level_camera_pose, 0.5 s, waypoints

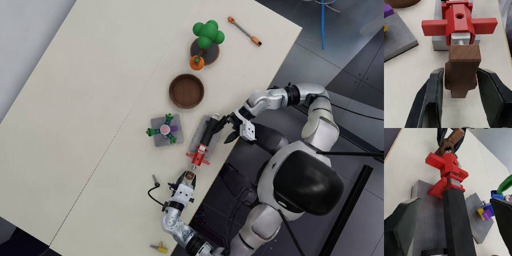R 98 973 5, -67 35 -65, -70 -60 39, 69. L -7 1012 -132, 37 51 78, 90 -1 -43, 28. Camera 1083, 0 100 4, 100 0 0
R525743251433535435430440539069 L498753217537551578590499457028

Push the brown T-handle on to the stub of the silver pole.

R525743251433535435430440539070 L500753216534549580592499461016
